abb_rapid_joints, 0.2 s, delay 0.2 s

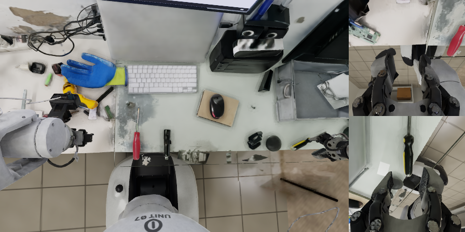R joints -94 35 47 -84 79 20 44, 250 -636 70, 6 3 -100, -92 -38 -7, 49. L joints -66 -57 71 -126 -72 29 -33, 299 222 126, -1 -3 -100, -1 -100 3, 40. Camera 303 1 757, 10 -12 -99, -2 -99 12
T_ROB_R: MoveAbsJ [-93.8,35.2,47.1,-84.1,78.7,20.4,43.7], vmax, fine, tool0;
T_ROB_R: g_MoveTo 49.3;
T_ROB_L: MoveAbsJ [-66.4,-57.3,71.0,-126.3,-72.0,28.6,-32.9], vmax, fine, tool0;
T_ROB_L: g_MoveTo 40.4;

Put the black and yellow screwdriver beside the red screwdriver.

T_ROB_R: MoveAbsJ [-94.4,34.5,47.2,-82.9,78.5,20.2,44.0], vmax, fine, tool0;
T_ROB_R: g_MoveTo 50.0;
T_ROB_L: MoveAbsJ [-67.6,-55.4,72.1,-126.9,-70.8,28.7,-33.2], vmax, fine, tool0;
T_ROB_L: g_MoveTo 41.4;
